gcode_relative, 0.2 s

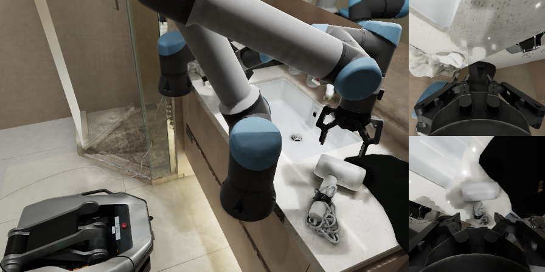R 238 -365 771, -21 -21 -95, 54 -84 6, 85. L 109 213 721, -47 67 -57, -76 -64 -13, 40. Camera -293 -744 1270, 29 71 -64, 93 -37 0

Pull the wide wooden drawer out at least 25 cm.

T1 G91 G1 X-0.6 Y-0.7 Z-3.0
T2 G91 G1 X-41.9 Y-24.7 Z-28.6 A3.5 B-7.2 C-8.5 S40.0
